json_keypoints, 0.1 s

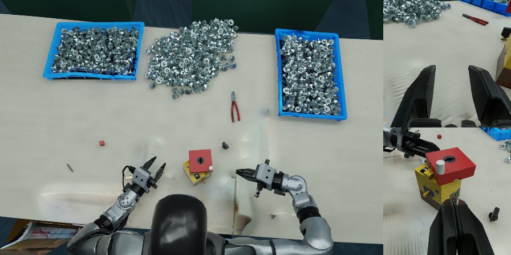R 237 -151 150, 24 91 -34, 97 -25 0, 0. L 267 110 57, 84 -51 -16, -51 -86 4, 34. Camera 42 -8 1158, 31 1 -95, 7 -100 1
{"right": {"points": [208.5, -260.6, 190.9, 227.1, -148.9, 150.1, 246.5, -153.9, 150.1]}, "left": {"points": [166.2, 170.9, 76.6, 253.6, 86.5, 58.0, 281.2, 132.7, 55.7]}}

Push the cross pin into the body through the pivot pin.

{"right": {"points": [208.5, -260.6, 190.9, 227.2, -148.8, 150.2, 246.6, -153.9, 150.1]}, "left": {"points": [182.4, 207.7, 82.4, 291.5, 159.1, 53.1, 300.8, 212.0, 49.2]}}
